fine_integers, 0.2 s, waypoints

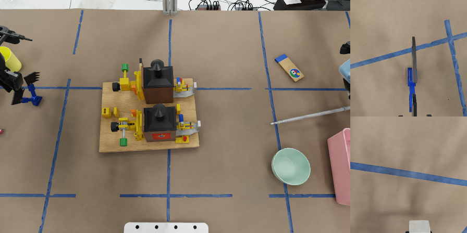R 536 -680 62, -52 -14 -84, 19 -98 4, 24. L 529 504 130, -20 5 -98, -27 -96 1, 33. Camera 187 -18 796, 35 -1 -94, 0 -100 1
53568,-67976,6181,29193,2602,-8416,2423,52855,50432,13038,-30736,4297,3254,3324

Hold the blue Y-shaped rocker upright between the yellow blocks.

52346,-59855,8587,30507,2194,-2598,12,52386,50459,10500,-30722,4318,3334,3357
